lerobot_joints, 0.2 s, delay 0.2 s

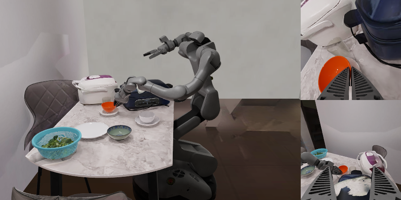R joints -121 -8 139 -168 141 -69 -1, 264 -319 403, 94 3 -35, 2 -100 -2, 119. L joints 29 12 50 -86 18 26 -59, 561 -207 66, 21 -68 -70, -91 14 -40, 4. Camera 964 1688 810, -32 -88 -34, -94 34 0
{"right_j1.pos": -120.7, "right_j2.pos": -8.3, "right_j3.pos": 139.3, "right_j4.pos": -167.7, "right_j5.pos": 141.2, "right_j6.pos": -69.2, "right_j7.pos": -0.8, "right_grip.pos": 99, "left_j1.pos": 29.1, "left_j2.pos": 11.8, "left_j3.pos": 50.4, "left_j4.pos": -85.7, "left_j5.pos": 17.8, "left_j6.pos": 25.9, "left_j7.pos": -59.1, "left_grip.pos": 3}

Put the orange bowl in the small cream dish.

{"right_j1.pos": -120.7, "right_j2.pos": -8.3, "right_j3.pos": 139.3, "right_j4.pos": -167.7, "right_j5.pos": 141.2, "right_j6.pos": -69.2, "right_j7.pos": -0.8, "right_grip.pos": 99, "left_j1.pos": 28.5, "left_j2.pos": 11.6, "left_j3.pos": 51.0, "left_j4.pos": -82.7, "left_j5.pos": 17.3, "left_j6.pos": 22.8, "left_j7.pos": -58.3, "left_grip.pos": 0}
